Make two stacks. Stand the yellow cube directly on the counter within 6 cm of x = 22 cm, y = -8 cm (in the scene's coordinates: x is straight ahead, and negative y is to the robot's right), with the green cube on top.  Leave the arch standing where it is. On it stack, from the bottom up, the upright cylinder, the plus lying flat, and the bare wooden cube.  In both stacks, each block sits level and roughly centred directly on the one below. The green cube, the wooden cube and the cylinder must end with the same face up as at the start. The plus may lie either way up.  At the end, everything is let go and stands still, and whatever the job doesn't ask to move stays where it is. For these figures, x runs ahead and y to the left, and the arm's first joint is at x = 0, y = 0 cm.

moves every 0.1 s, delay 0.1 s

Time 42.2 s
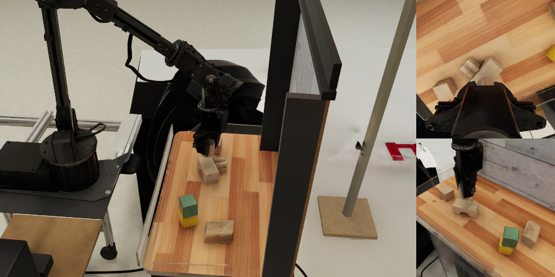C537 R498636421500600499550501587027

R500512501500492499490
R500510501500494500490
R500510501500496500490
R501509500
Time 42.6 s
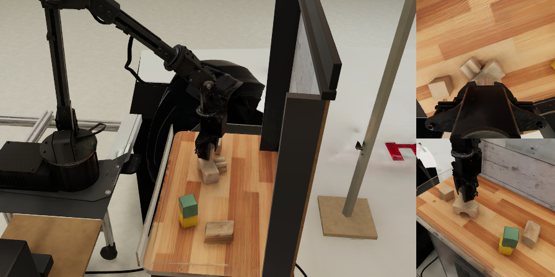C537 R498639421502600499539500592027

R501510501500499500490
R502510501500498500490
R501510501
R501506501
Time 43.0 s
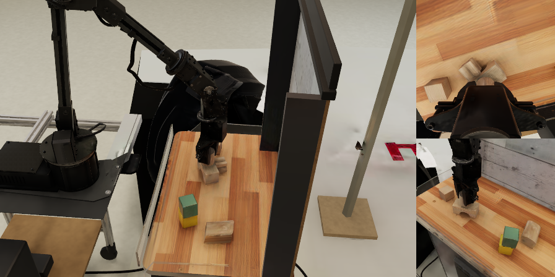C537 R498642421502600499538500593027

R500503501
R502502501
R502502501
R501502501
R502502501
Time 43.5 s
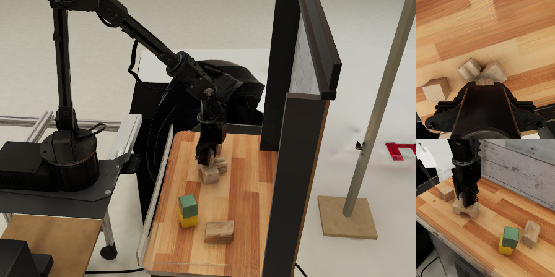C537 R498642421501600499537500593027

R501502500
hold
hold
hold
R500501500500500500514
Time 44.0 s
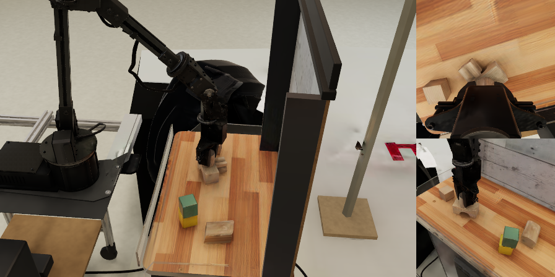C537 R498643421502600499537500593027

R500500500500499500513
R500500500500499500509
hold
hold
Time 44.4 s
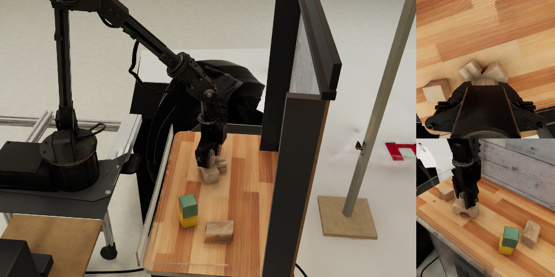C537 R498643421502600499537500593039

hold
R503489500
R507479501500499501500
R505480500501493505500
R505484499502488507500
R503487499501488510500
